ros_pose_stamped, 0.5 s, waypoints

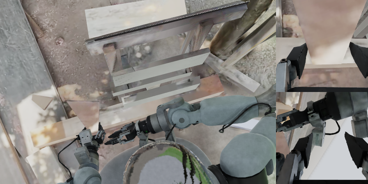R 223 104 435, 7 93 -35, -43 34 83, 49. L 325 161 280, 72 -20 -67, -14 -98 14, 63. Camera 122 25 1492, 22 -8 -97, -36 -93 0
right_pose: {position: {x: 0.2233, y: 0.1039, z: 0.4351}, orientation: {x: -0.163, y: 0.806, z: 0.549, w: 0.152}}
right_gripper: {position: 0.0489}
left_pose: {position: {x: 0.3250, y: 0.1610, z: 0.2801}, orientation: {x: 0.912, y: -0.036, z: 0.398, w: 0.094}}
left_gripper: {position: 0.0627}

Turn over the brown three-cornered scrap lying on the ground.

right_pose: {position: {x: 0.2239, y: 0.1025, z: 0.4443}, orientation: {x: -0.234, y: 0.774, z: 0.547, w: 0.216}}
right_gripper: {position: 0.0502}
left_pose: {position: {x: 0.2014, y: 0.1882, z: 0.3506}, orientation: {x: 0.865, y: 0.020, z: 0.482, w: 0.136}}
left_gripper: {position: 0.0224}
